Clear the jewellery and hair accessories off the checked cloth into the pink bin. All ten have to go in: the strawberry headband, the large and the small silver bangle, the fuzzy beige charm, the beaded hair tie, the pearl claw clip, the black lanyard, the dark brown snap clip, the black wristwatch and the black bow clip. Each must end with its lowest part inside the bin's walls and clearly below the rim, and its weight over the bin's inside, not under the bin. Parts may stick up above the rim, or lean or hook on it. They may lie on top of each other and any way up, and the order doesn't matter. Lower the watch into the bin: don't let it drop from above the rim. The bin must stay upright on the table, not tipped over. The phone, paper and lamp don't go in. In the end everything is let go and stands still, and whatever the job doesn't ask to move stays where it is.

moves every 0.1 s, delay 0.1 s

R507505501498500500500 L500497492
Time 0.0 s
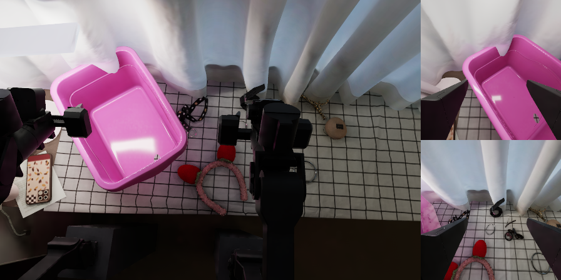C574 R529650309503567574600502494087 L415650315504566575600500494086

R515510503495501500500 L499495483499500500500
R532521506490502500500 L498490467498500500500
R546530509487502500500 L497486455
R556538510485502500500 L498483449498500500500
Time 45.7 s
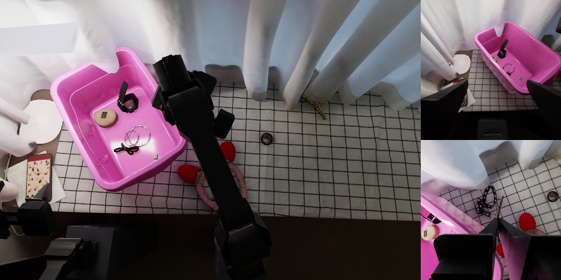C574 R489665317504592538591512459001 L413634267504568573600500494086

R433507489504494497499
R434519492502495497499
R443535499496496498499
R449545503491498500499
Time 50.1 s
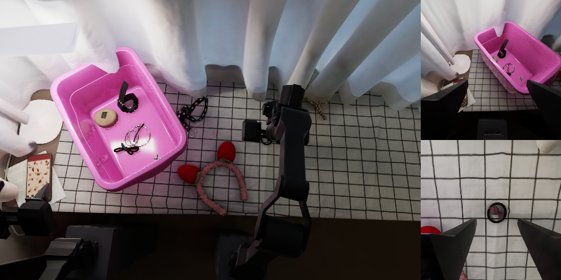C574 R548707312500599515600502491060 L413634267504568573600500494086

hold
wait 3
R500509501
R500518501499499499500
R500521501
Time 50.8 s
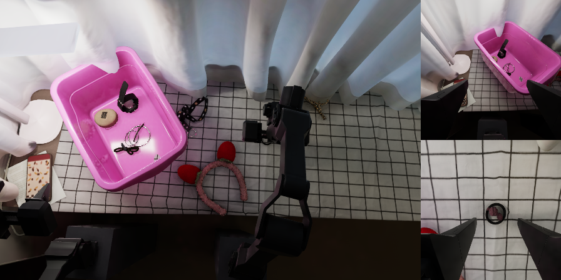C574 R548710313500599515600502491060 L413634267504568573600500494086

R500519501
R500513501
R500509501
R500505500500500500460
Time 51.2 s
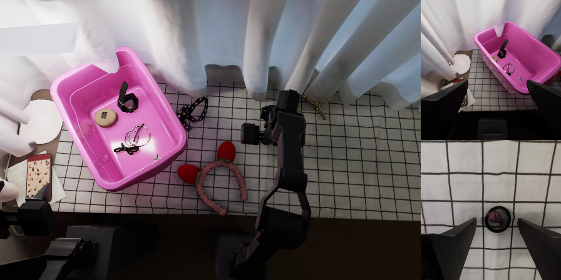C574 R548716313500599515600501492060 L413634267504568573600500494086

R500503499500500500460
R500500500500500500460
R500501499500500500467
R500501500500500500467
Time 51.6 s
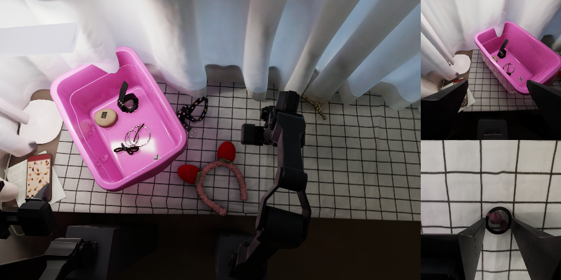C574 R548717313500599515600501492034 L413634267504568573600500494086

R500501499500500500467
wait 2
R497494499500501500490
R495487499
R487472499501503500490
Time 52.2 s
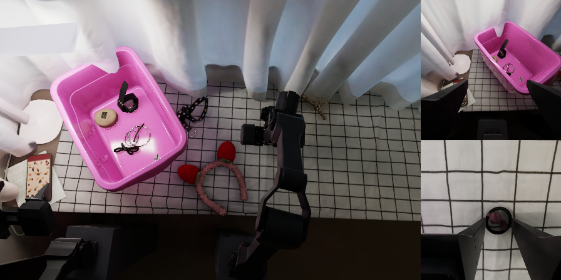C574 R547716313500599515600501492034 L413634267504568573600500494086

R478460499502504500490
R464451498504505500490
R455447497505505500490
R449446498505505501490
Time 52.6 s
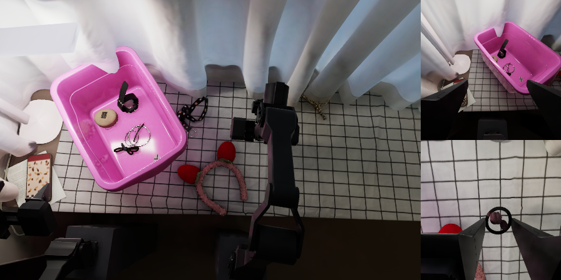C574 R537700312501598518599501487034 L413634267504568573600500494086

R447448498506505501490
R445451496506505501490
R444452496507505501490
R441455496507505501490
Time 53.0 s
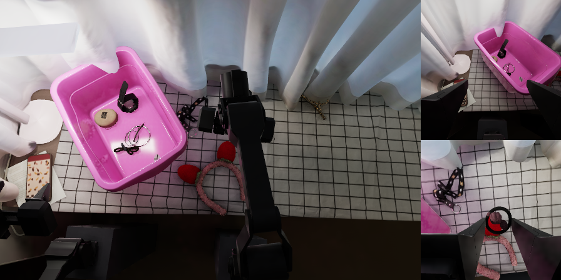C574 R515680312503597525598502481034 L413634267504568573600500494086

R439458496507505500490
R435468495507505499490
R432477494506504498490
R430494496505504496490
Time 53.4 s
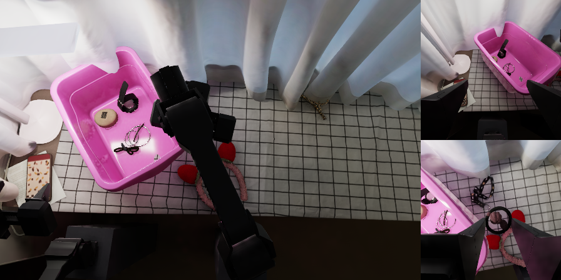C574 R489665310506594534597502475034 L413634267504568573600500494086

R430506497504504496490
R436526505501503497490
R444539512498503498490
R457553517496504499490
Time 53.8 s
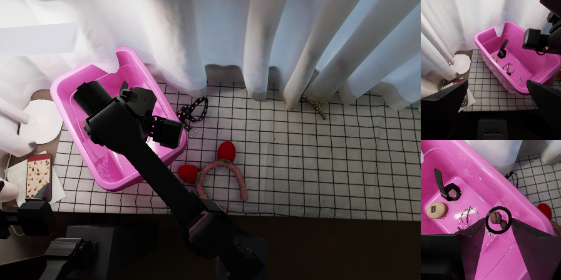C574 R463671311513592537596498471034 L413634267504568573600500494086

R465559519496506501490
R477563515496508504490
R486563511497510507490
R494554506498509508490
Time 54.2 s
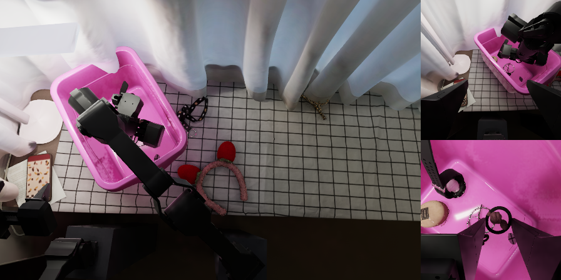C574 R451695316515594530593497463034 L413634267504568573600500494086

R499544504499507508490
R500528502500504507521
R500516502501503505521
R500506501501502502520
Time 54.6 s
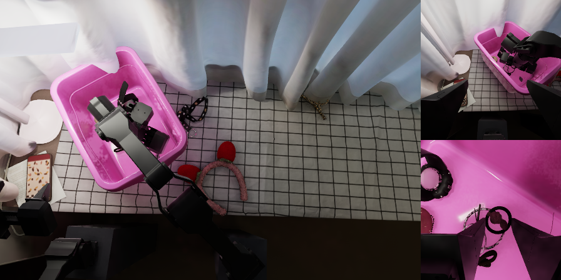C574 R450712317509596528589505455043 L413634267504568573600500494086

hold
hold
hold
hold
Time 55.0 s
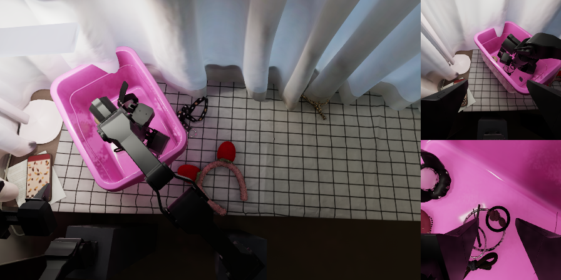C574 R450713317508596528589506454053 L413634267504568573600500494086

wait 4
R499491500
R498483499500501499500
R497463500501503500500
R496447500501504501500
R504435500500504510500
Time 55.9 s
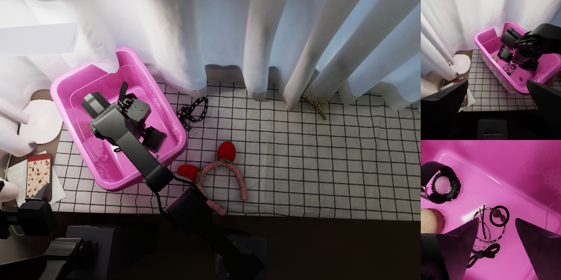C574 R449702318509595529587507452053 L413634267504568573600500494086

R514433500498505517500
R523434503498505523500
R529436503499503524500
R535447509502502519500
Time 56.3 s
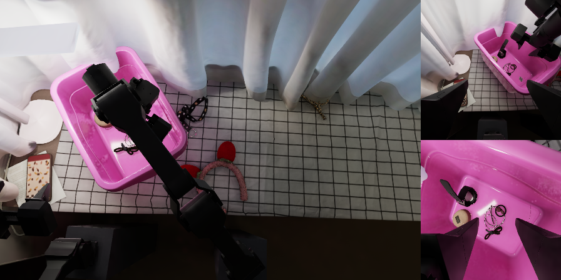C574 R455676318488595528579526445053 L413634267504568573600500494086

R539458514504502514500
R543483521502501508500
R547503528499500505500
R540532529493499504495
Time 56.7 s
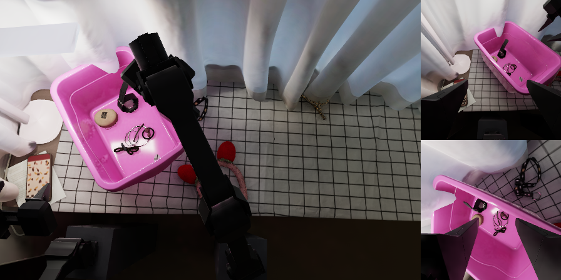C574 R468661324472591532572542444053 L413634267504568573600500494086

R532550527489498505495
R518564520486496504500
R511568516486496503500
R502560511489495501500
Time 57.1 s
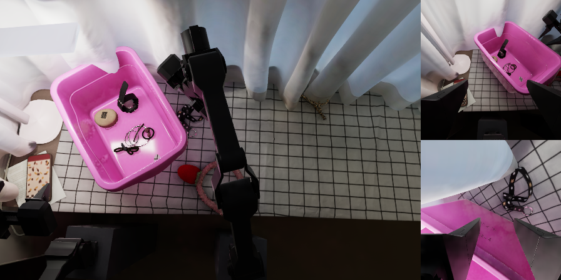C574 R482679334466592519570538440048 L413634267504568573600500494086

R499553507492495500500
R499535504496496499500
R499523502498497499500
R499510501
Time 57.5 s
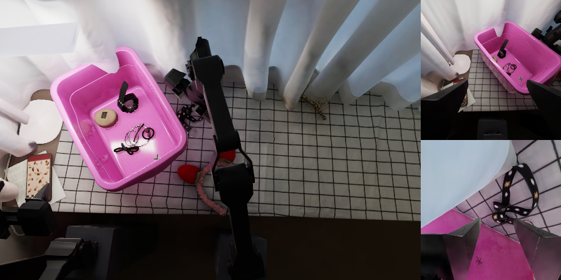C574 R482701337465593505574531440048 L413634267504568573600500494086

R499503501
hold
hold
hold
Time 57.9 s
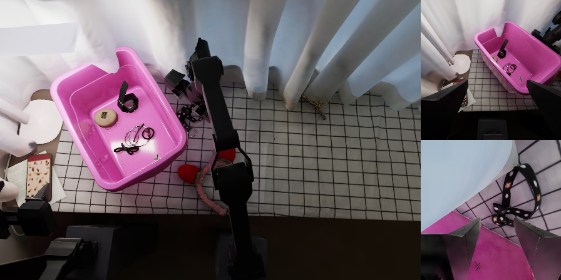C574 R482702337465594504575531441048 L413634267504568573600500494086

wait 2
R498511501501500500500
R497522502502500501500
R497525503
R498521502
R498514501
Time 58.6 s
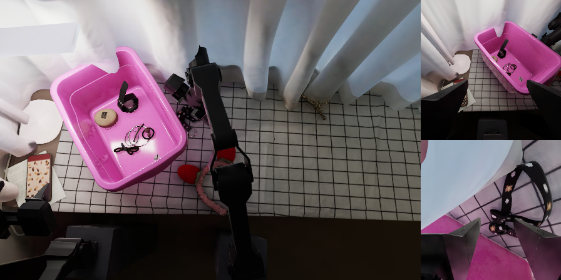C574 R481710338464593506575532442048 L413634267504568573600500494086

R499511500
R499506500500500500489
R499503500500500500489
R500502500500500500485
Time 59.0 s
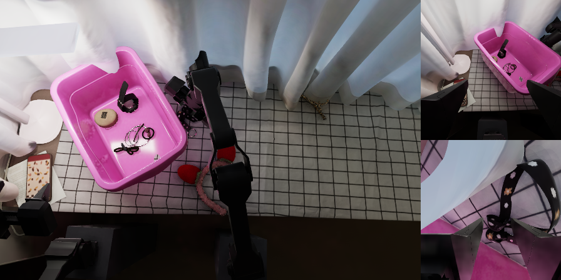C574 R481713338464593506575532442037 L413634267504568573600500494086

R501502500500500500491
R500502500500500500469
R500502500500500500471
R500502499500500500473
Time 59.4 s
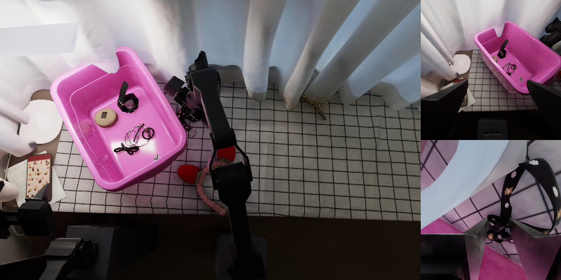C574 R481714338464593506575533442027 L413634267504568573600500494086

R501501499500500500474
R500501500500500500474
R501502500
hold
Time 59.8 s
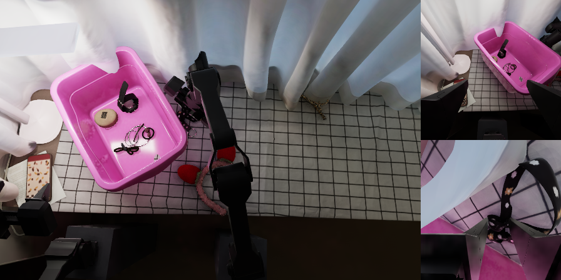C574 R481714338464593507575533442026 L413634267504568573600500494086

hold
R502495499499500501490
R503488500500500502490
R509472500502500503490
R511457500504500505490
R515442499508498504490
